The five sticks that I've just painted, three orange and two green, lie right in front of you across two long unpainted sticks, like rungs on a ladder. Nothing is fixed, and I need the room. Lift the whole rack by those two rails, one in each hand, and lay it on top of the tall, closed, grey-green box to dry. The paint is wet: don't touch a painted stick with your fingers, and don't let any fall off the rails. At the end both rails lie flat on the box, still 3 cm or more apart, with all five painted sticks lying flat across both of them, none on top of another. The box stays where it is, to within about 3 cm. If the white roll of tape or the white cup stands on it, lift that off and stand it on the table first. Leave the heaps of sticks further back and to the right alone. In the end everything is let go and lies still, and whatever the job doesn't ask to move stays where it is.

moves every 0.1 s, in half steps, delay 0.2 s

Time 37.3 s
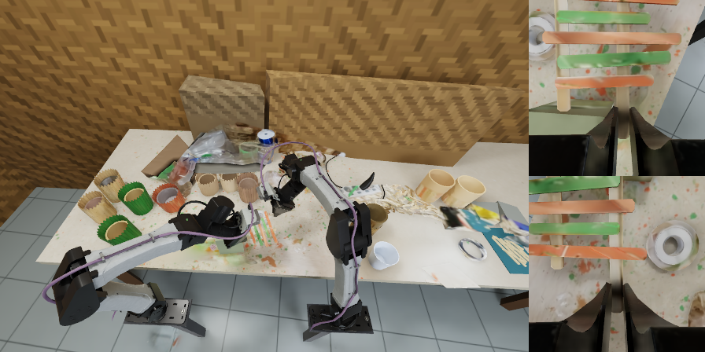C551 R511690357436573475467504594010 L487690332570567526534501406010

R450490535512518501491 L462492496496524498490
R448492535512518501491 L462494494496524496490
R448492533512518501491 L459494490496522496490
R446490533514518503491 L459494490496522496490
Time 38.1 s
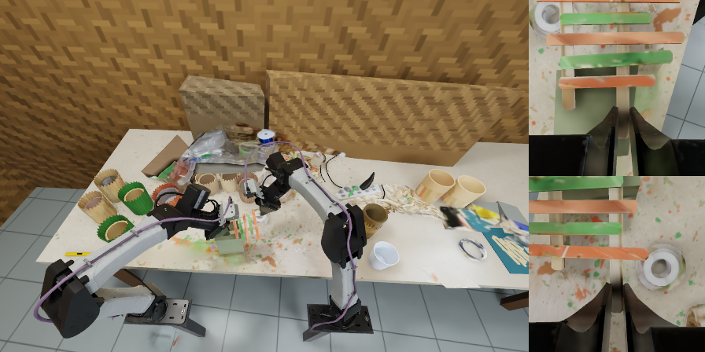C551 R499689357435573481478505597010 L472688336573566518523501403010

R449514517508514500491 L456522466488516499490
R447514517510514501491 L458522468488516497490
R449518519510512503491 L464526468488516497490
R451522519510512503491 L466532468488514497490
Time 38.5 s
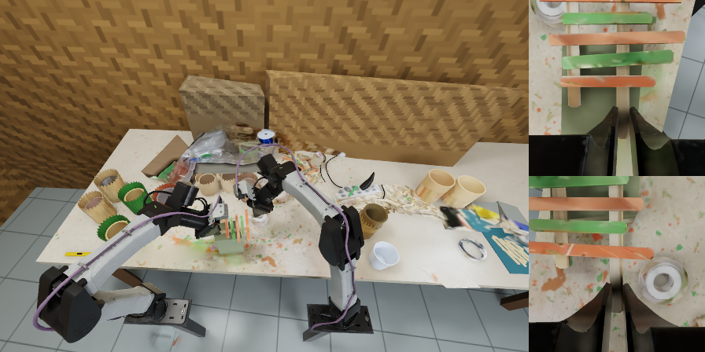C551 R492689355435574484482506598010 L463688336573566516519502402010

R453526518510512503491 L472536465488514497490
R455528518512512503491 L474538467488512497491
R461532514510510503491 L478538469488512495490
R465530514510510503491 L482538471488510495490
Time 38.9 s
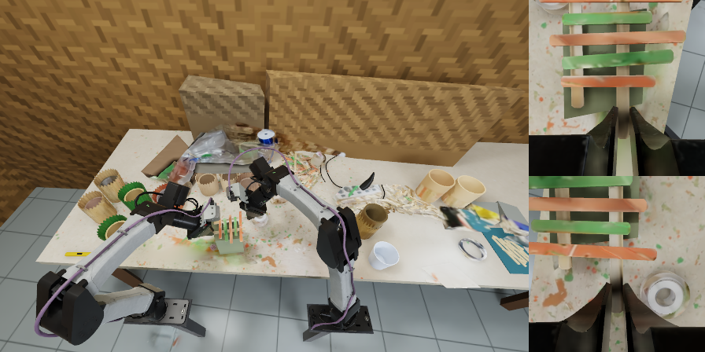C551 R487691353434574485484506599010 L458690335574566514517502401010

R473520519512508503491 L490532470488508495490
R479514519512508503491 L496528470486506495490
R483514517510506503491 L499524472486504495491
R487506515510502503491 L501514482488500495491
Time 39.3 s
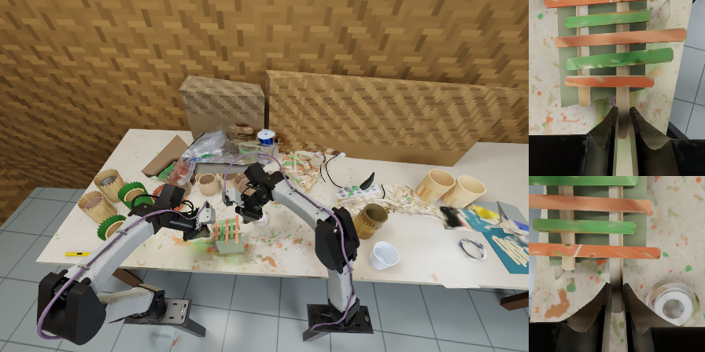C551 R484695352435575486486507599010 L455692335574566513515503401010

R491498514510498503491 L503502490490498495491
R491498514508500504491 L503502490490498495491
R489498515508500504491 L503502490490500497491
R489496517510500505491 L503504490490500497491
R489496517510500505491 L505504490490500497491
R489498517510500505491 L503504490490498497491
R489496515510500505491 L503504490490498497491
R491498514508500504491 L503504490490500497491
R491498513508500504491 L504504492490500497491
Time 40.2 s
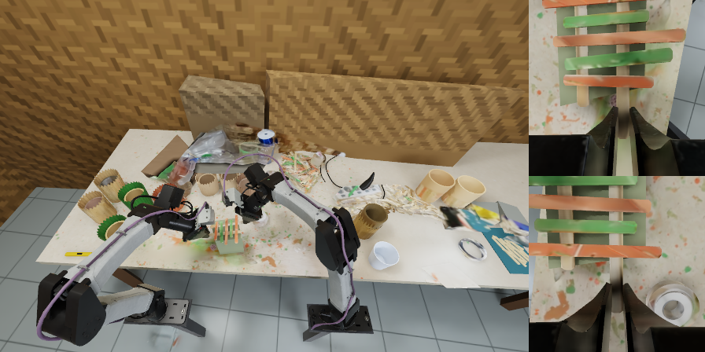C551 R484695352435574487487506599010 L454693335574566514515504401010

R493502510506500502491 L504502494492500496491
R494502508 L504504496494500496491
R498504504
R500504500
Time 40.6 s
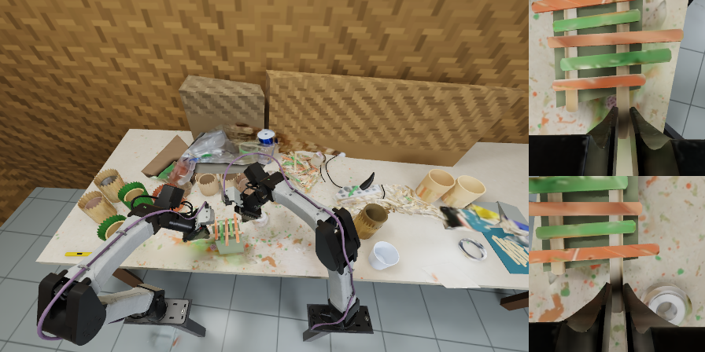C551 R483694353433574489487503599010 L455693334575565512515501401010

R500504500
R500504498
R500504498
R502504498
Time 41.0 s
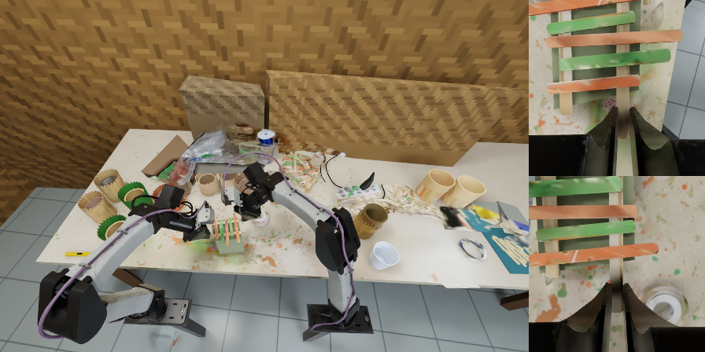C551 R483695353433574489487502599010 L455693334576564511515499401010

R502504498
R502504498
R502504498
hold
R502504500 L498506500498500502491
R500506500 L498508500496500502491
R500506500 L498510500
R500508500 L498510500496500502491
R500506502 L500506500
R498504502 L500504500
hold
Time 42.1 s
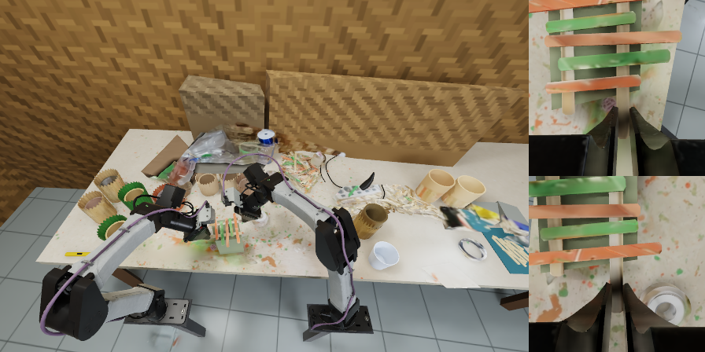C551 R483695353434574489486503599010 L455694334575565510515497401010

hold
hold
hold
hold
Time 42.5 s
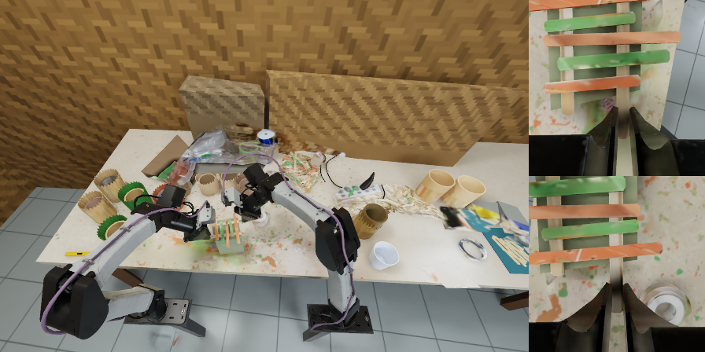C551 R483695353434574489486502599010 L455694334575565509515497401010

hold
hold
R500502500498500500529 L500500500500500502529
R500502500498500500529 L498500500500500502529
R500502500498500500522 L498500502500498502522
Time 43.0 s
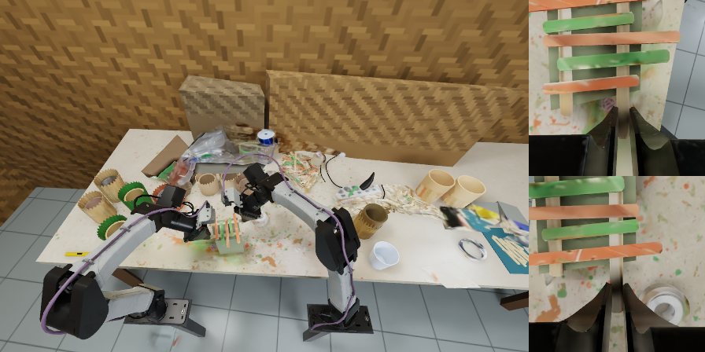C551 R483695353433574489486502599015 L455694334575565509515497401014

hold
hold
hold
hold
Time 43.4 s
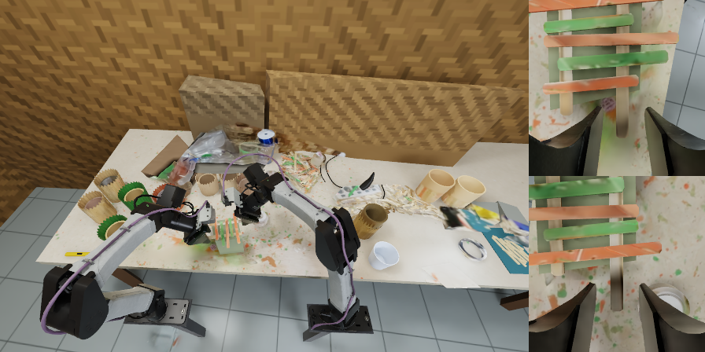C551 R483695353433574489486502599038 L455694334575565509515496401037

hold
hold
R502498500 L498496502
R502494500 L498492500
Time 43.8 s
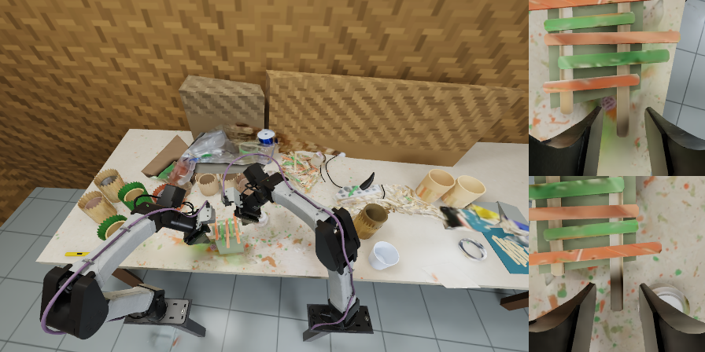C551 R483695353433574489486502599038 L455695334575566510516497401037

R506484500 L494482500
R508474498 L490474499
R516456499 L484460495
R524446501 L476454493
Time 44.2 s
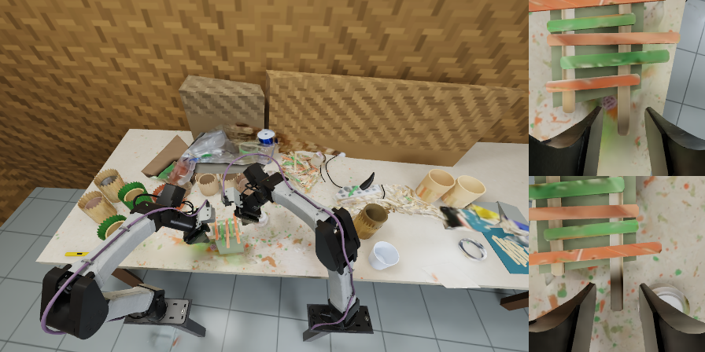C551 R483695353434574489486502599038 L455693334575566510516497401037

R530442500 L473454489
R534444498 L475456485500506498500
R530452492 L483468481498508498500
R526460491 L489478481498510496500
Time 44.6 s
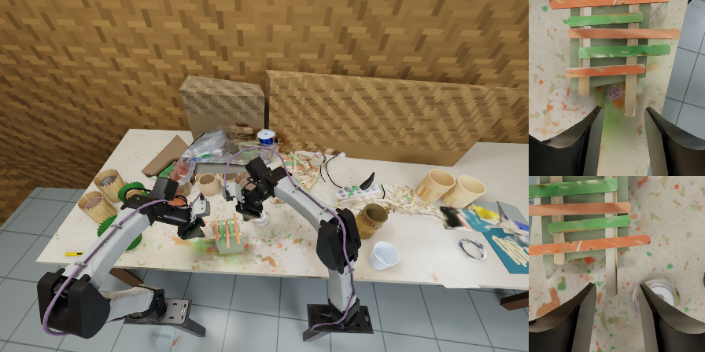C551 R485688355433574490486501599038 L450685336573567513519498402037

R517472489 L497490480498510494500
R513476489 L503496484498508494500
R510480491 L507496488498508494500
R508480494 L508496492500506492500
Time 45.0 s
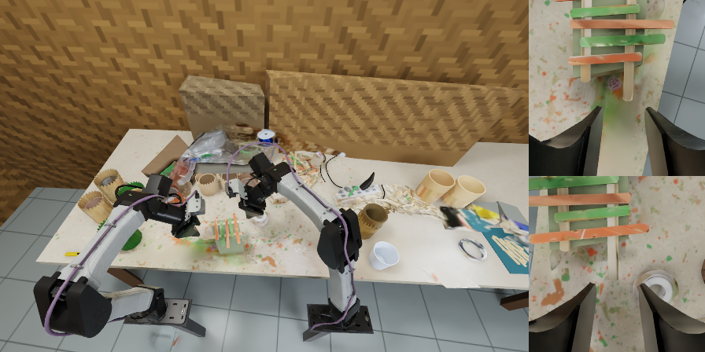C551 R487685355434574489486502599038 L448683335572568512518498402037

R506478496 L508496494500506492500
R506478496 L510496493502506492500
R506480498 L508496494500506494500
R506484498 L504498496
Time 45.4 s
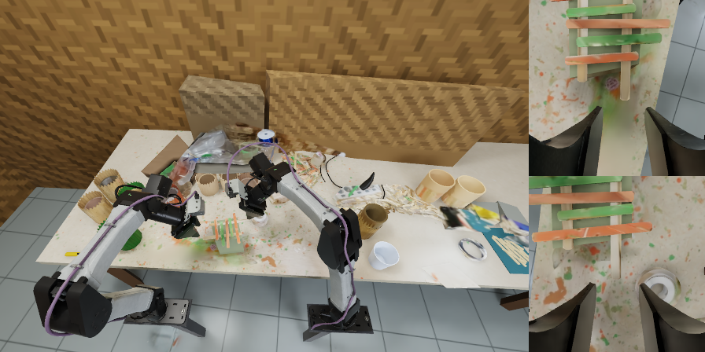C551 R487685355434574488486503599038 L448682334574567511517497402037

R504488496 L502500496
R502488498
R500488498
R500490500
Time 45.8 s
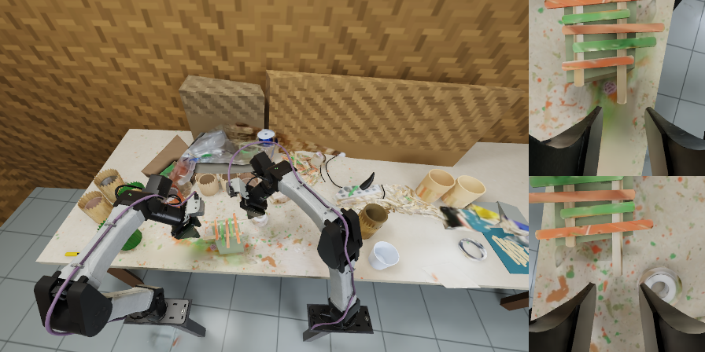C551 R488684354434574488486504599038 L449682333575565509515497401037

R498492500
hold
hold
hold
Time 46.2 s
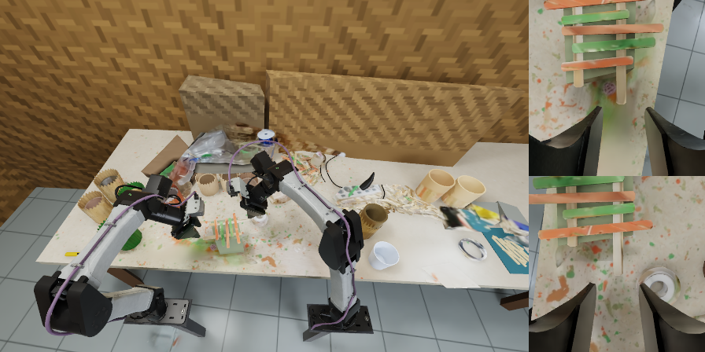C551 R488683354433574489486502599038 L449682333575565509515497401037

hold
hold
hold
hold
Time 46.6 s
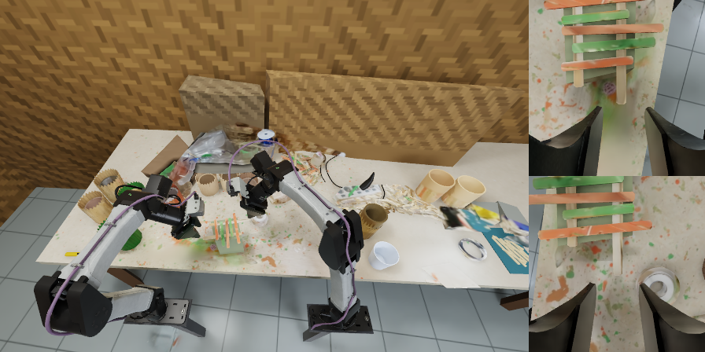C551 R488683354433574489486502599038 L449682333575565509515497401037

hold
hold
hold
hold
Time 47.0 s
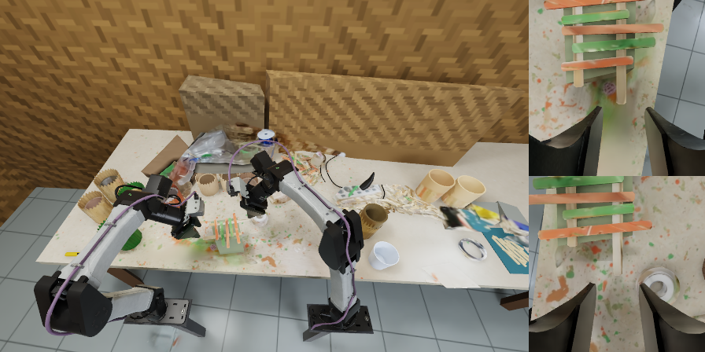C551 R488683354433574489486502599038 L449682333575565509515497401037

hold
hold
hold
hold
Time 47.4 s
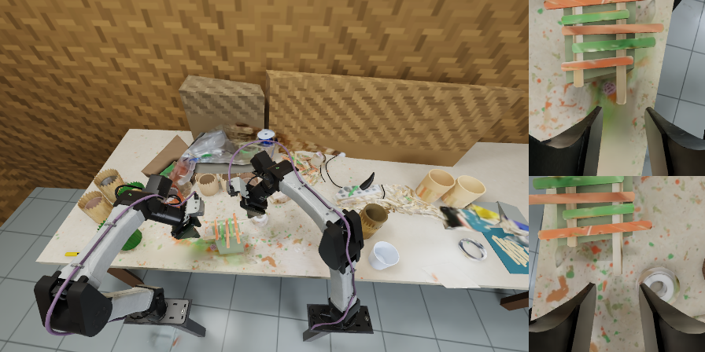C551 R488683354433574489486502599038 L449682333575565509515497401037

done
